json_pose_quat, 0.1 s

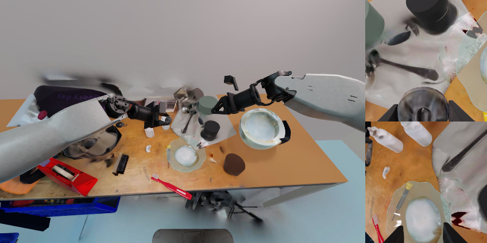R 533 -76 237, 24 68 -69, 49 -70 -51, 30. L 544 131 172, 28 -72 -63, -92 -1 -39, 39. Base. Head 0 49. Camera 157 58 598, 66 0 -75, 0 -100 0
{"right": {"position": [0.533, -0.076, 0.237], "rotation": [0.331, -0.899, -0.197, -0.209], "gripper": 0.030}, "left": {"position": [0.544, 0.131, 0.172], "rotation": [0.140, 0.586, -0.688, 0.405], "gripper": 0.039}, "base": [0.000, 0.000, 0.000], "head": [0.000, 0.846]}

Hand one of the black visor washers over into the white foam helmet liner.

{"right": {"position": [0.526, -0.051, 0.221], "rotation": [0.353, -0.899, -0.177, -0.192], "gripper": 0.029}, "left": {"position": [0.550, 0.112, 0.175], "rotation": [0.137, 0.583, -0.667, 0.443], "gripper": 0.028}, "base": [0.000, 0.000, -0.001]}
